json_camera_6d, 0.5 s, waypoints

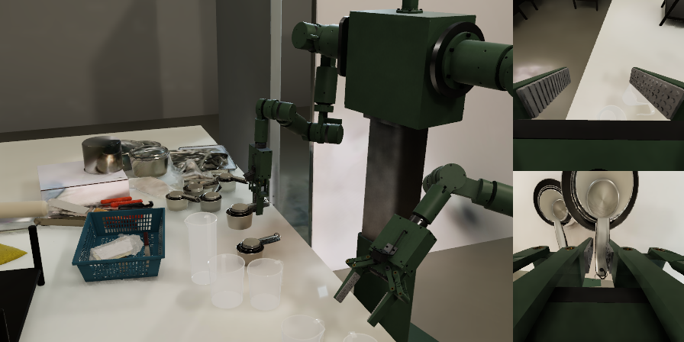R 4 126 1795, -4 95 32, -42 -31 85, 18. L 189 277 1058, -62 77 -14, -54 -28 80, 85. Base. Camera 862, 0 -94 -34
{"right": {"position": [0.004, 0.126, 1.795], "rotation": [-0.905, 0.099, -0.413, -0.423, -0.305, 0.853], "gripper": 0.018}, "left": {"position": [0.189, 0.277, 1.058], "rotation": [-0.575, -0.569, -0.587, -0.536, -0.279, 0.797], "gripper": 0.085}, "base": [0.000, 0.000, 0.000]}

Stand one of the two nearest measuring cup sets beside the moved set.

{"right": {"position": [0.004, 0.152, 1.805], "rotation": [-0.904, 0.096, -0.416, -0.424, -0.312, 0.850], "gripper": 0.000}, "left": {"position": [0.189, 0.278, 1.058], "rotation": [-0.576, -0.569, -0.586, -0.536, -0.278, 0.797], "gripper": 0.085}, "base": [0.000, 0.000, 0.000]}
